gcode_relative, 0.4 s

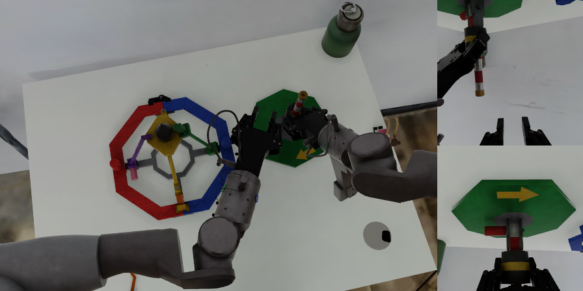R 469 -200 80, 67 19 -71, -27 96 0, 38. L 436 -110 209, 84 -47 -26, 49 87 0, 25. Camera 156 33 960, 31 -6 -95, -21 -98 0

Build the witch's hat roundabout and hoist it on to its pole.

T1 G91 G1 X-0.1 Y-0.1 Z-3.0 A0.0 B0.0 C0.0 S0.1
T2 G91 G1 X0.0 Y0.0 Z0.0 A0.0 B0.0 C0.0 S26.1
